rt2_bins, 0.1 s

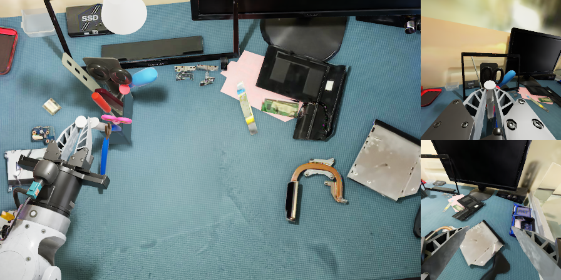R 350 -400 155, 74 32 -59, 38 -93 -2, 78. L 371 200 177, 96 -22 -17, -21 -97 9, 10. Camera 152 -7 958, 25 1 -97, 2 -100 0

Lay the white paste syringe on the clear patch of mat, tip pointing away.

0 128 128 128 128 128 128 0 125 130 143 133 124 103 255
